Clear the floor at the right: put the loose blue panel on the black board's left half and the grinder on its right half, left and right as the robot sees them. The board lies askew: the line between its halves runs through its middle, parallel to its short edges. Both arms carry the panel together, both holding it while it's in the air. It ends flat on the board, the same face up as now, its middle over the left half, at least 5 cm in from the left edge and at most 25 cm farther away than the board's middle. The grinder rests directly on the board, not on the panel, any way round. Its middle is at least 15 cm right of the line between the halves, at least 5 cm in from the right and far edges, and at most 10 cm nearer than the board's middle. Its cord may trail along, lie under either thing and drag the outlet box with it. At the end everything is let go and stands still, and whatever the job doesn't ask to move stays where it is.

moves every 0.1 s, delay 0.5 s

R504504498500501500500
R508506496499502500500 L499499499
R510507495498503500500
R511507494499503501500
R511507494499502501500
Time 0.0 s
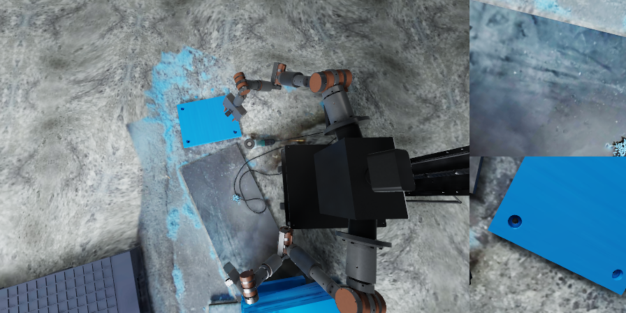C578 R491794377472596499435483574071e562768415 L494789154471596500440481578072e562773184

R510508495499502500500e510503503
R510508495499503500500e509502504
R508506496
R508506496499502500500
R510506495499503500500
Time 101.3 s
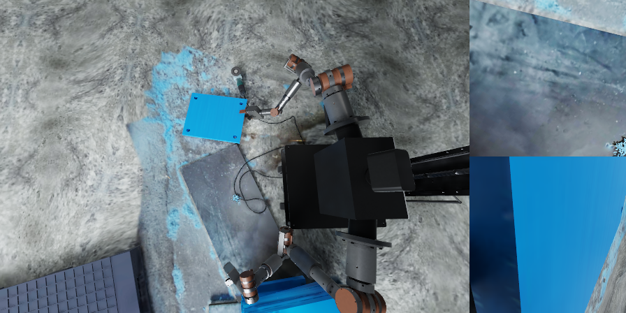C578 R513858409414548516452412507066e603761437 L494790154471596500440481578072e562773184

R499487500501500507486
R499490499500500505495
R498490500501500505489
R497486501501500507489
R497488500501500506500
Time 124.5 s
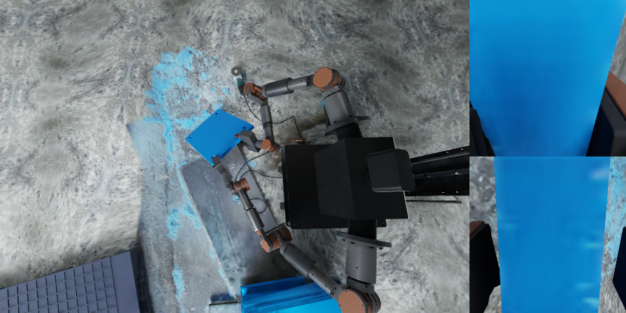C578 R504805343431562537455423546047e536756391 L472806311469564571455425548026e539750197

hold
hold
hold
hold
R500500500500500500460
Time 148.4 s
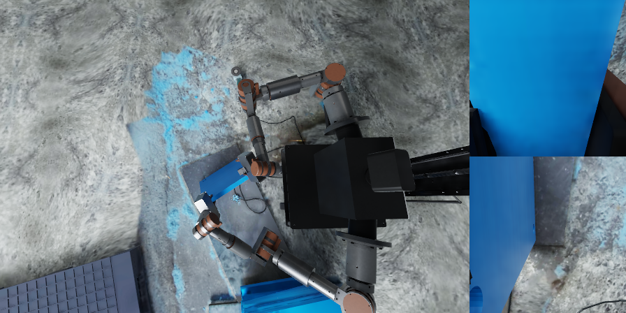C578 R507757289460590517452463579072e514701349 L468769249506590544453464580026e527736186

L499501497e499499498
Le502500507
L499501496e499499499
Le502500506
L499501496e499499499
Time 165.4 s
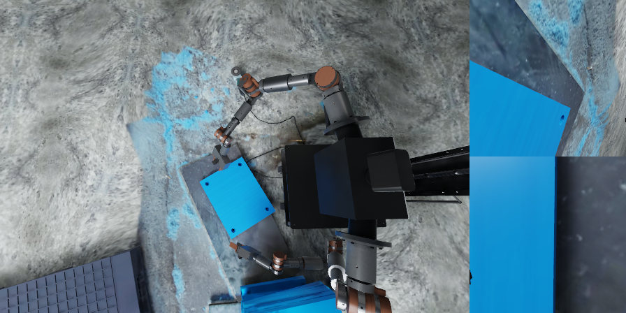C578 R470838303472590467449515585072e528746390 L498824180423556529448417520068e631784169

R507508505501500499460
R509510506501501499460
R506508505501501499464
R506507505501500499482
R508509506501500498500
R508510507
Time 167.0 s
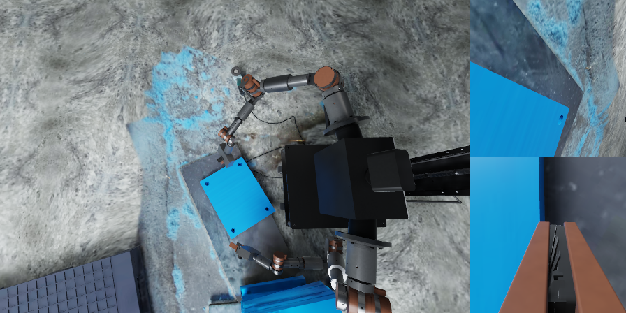C578 R478848310476593471452514586000e531749393 L498824180423556529448417520068e631784169

R501511501
R500511500
R501509499
R501508500
R501507500
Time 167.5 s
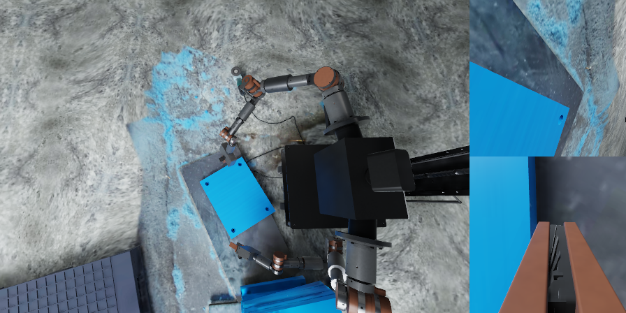C578 R482853313478594473452513587000e532750393 L498824180423556529448417520068e631784169

R500505500
R500505499
R500506500
R501505500
R501504500
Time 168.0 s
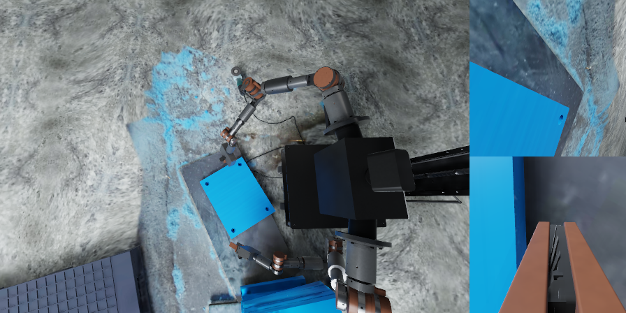C578 R482857314478594474452513587000e533752392 L498824180423556529448417520068e631784169

R500504499
R500504499
R500503500
R500503500
R500503500
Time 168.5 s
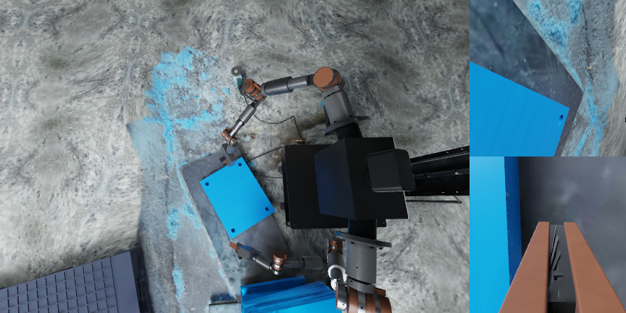C578 R482860314478594474452513587000e534754390 L498824180423556529448417520068e631784169

R501503500
R500502500
R500502500
R500502500
R500502499
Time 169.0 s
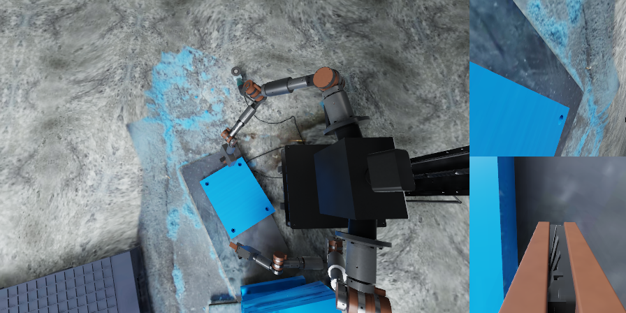C578 R482862314478594474452513587000e534754389 L498824180423556529448417520068e631784169

R500502499
R501503500
R500503500
R500502500
R500502499
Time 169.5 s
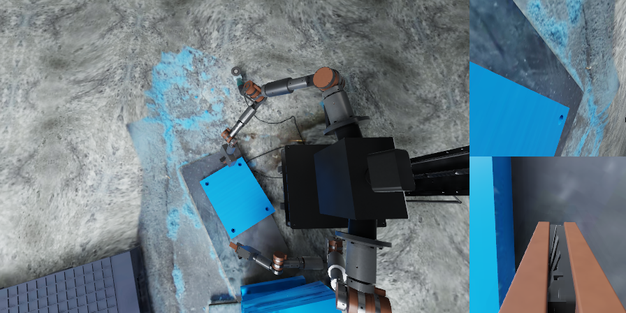C578 R482863314478594474452513587000e535755389 L498824180423556529448417520068e631784169

R500501500
hold
hold
hold
R503500494
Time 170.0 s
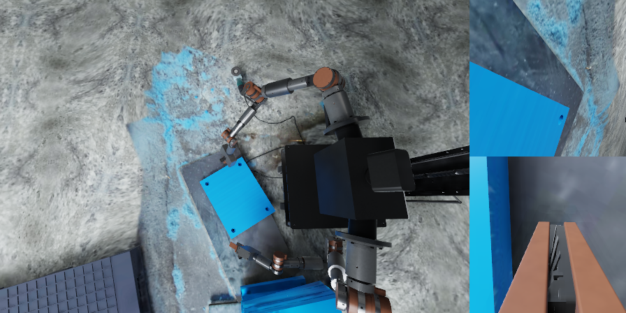C578 R482865314478594474452513587000e535756388 L498824180423556529448417520068e631784169

R506500489
R506500489
R506500489
R505500488
R503500491
R504499489
R506500486
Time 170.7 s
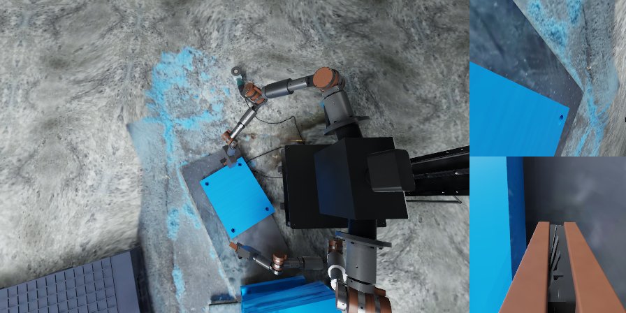C578 R483865311478594474452513587000e535756386 L498824180423556529448417520068e631784169

R506500484
R506499483
R505499488
R505499488
R505499486
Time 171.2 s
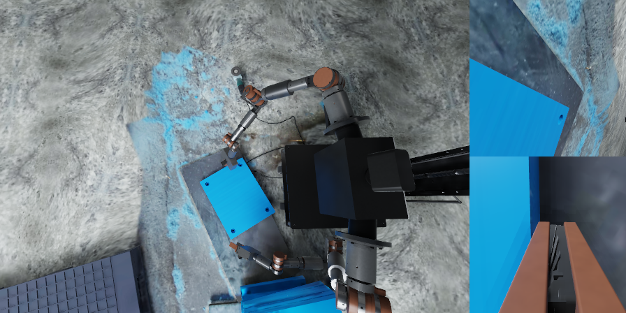C578 R484865308477594476452511587000e535757383 L498824180423556529448417520068e631784169

R506499483
R500500500500500500500
R500500500500500500500
R507494477496499499500
R502497494
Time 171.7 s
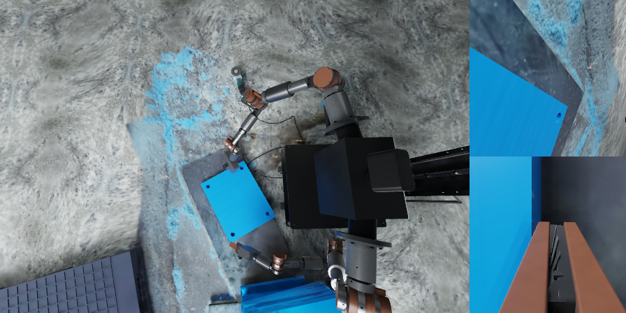C578 R486865305477594476452510587000e535757379 L498824180423556529448417520068e631784169

hold
hold
hold
hold
hold
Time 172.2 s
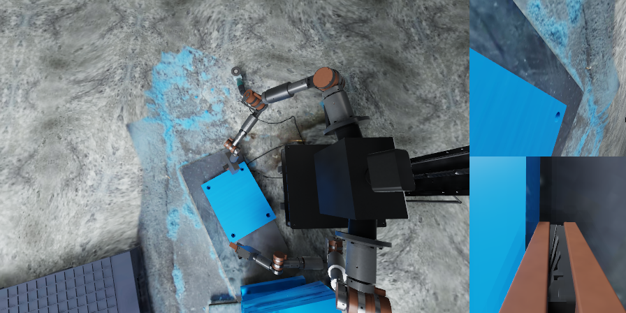C578 R487866301478594476452511587000e536758378 L498824180423556529448417520068e631784169

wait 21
R501498498499501500500
R502496497498501499500
R501498497
R501500497
R502500496
R501499497
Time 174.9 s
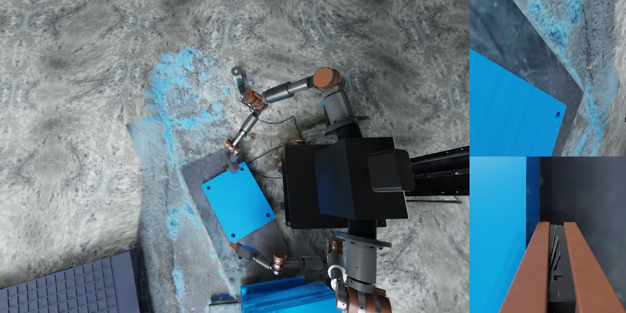C578 R487865301478594475452512587000e536758378 L498824180423556529448417520067e631784169

R501499497
R501500497
R501500496
R501499496
R501499496
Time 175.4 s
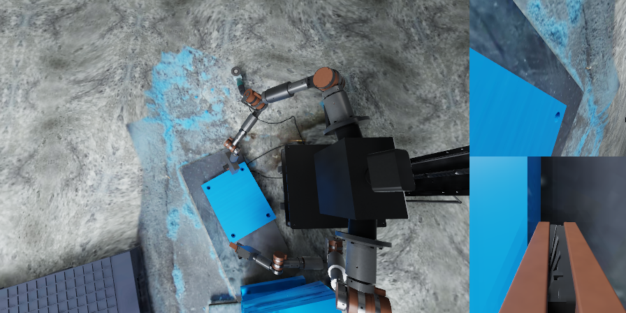C578 R487865301478594475453512587000e536758379 L498824180423556529448417520067e631784169

R502500496
R502500496
R501499496
R501499495
R502499495
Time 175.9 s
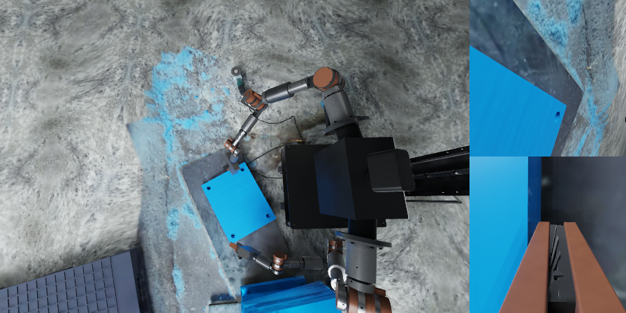C578 R488865300478594475453512587000e536758378 L498824180423556529448417520067e631784169

R502499497
R501499498
R501500497
R500500498
hold
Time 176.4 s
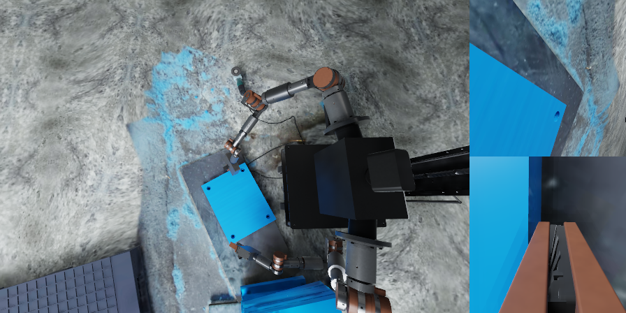C578 R488865299478594475453512587000e536758377 L498824180423556529448417520067e631784169

R501499498
R501499498
R501499498
hold
R500500498
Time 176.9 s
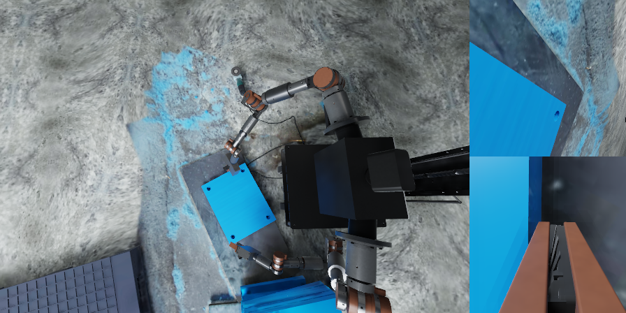C578 R488865299478594475453512587000e536758377 L498824180423556529448417520067e631784169

R500500498
R501499498
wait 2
R501500496
R501499493
R501499491499501501500
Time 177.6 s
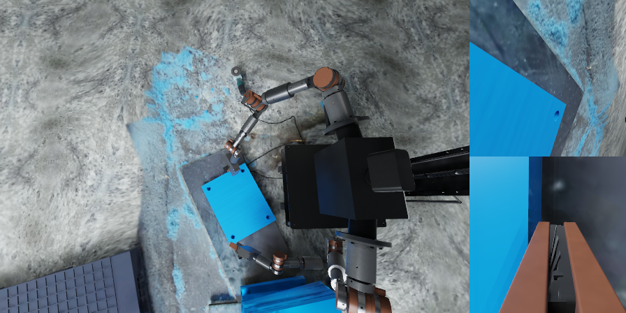C578 R488865299478594475453512587000e536758377 L498824180423556529448417520067e631784169

R501499490
R502499491
R502500491
R502499491498500500500
R502499491
R503500491
R502499491
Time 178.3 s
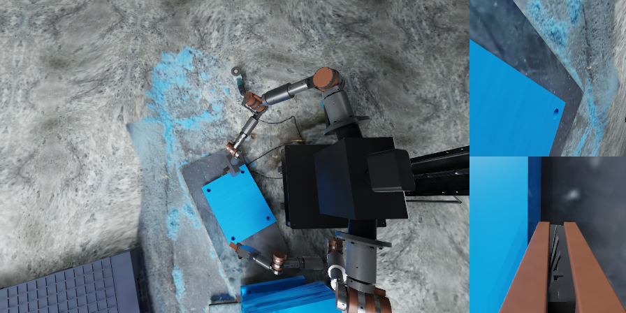C578 R488865296477594475453512587000e536758375 L498824180423556529448417520067e631784169

R501499491499501500500
R502499491
R502499491498501501500
R502499491
R502500491
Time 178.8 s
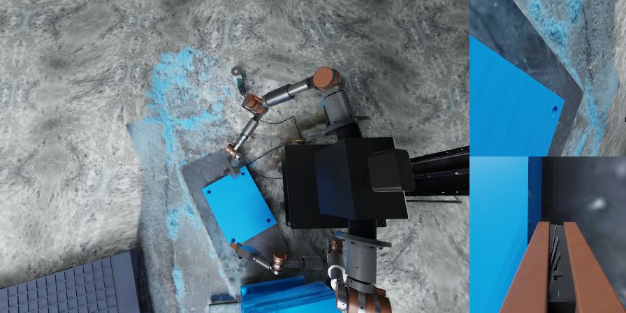C578 R489865292477594474453513587000e536759372 L498824180423556529448417520067e631784169

R501499491
R502499491
R502499491498501500500
R501499494
R502499495
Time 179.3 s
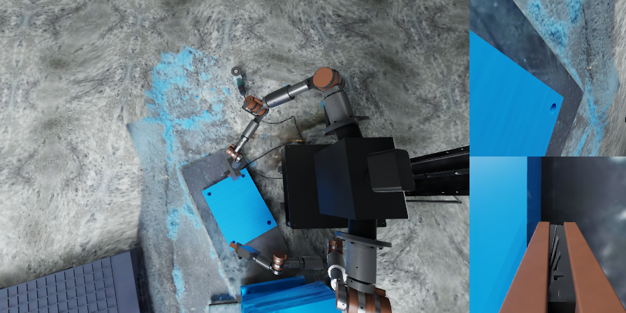C578 R489865289475593473454513588000e537759370 L498824180423556529448417520067e631784169

R502499493
R501499493
R501499494
R501499494
R501499494
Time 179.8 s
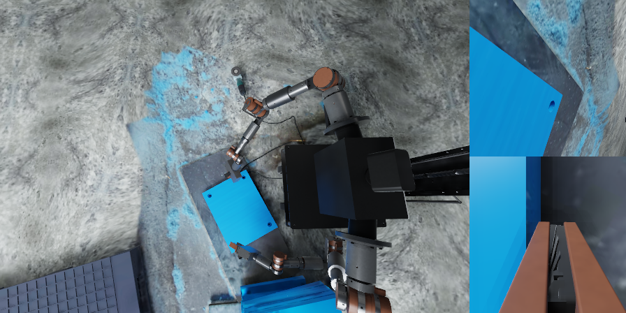C578 R490865286475593472454514588000e538759368 L498824180423556529448417520067e631784169

R501499495
R501499495499500501500
R501500495
R502500495
R502499495
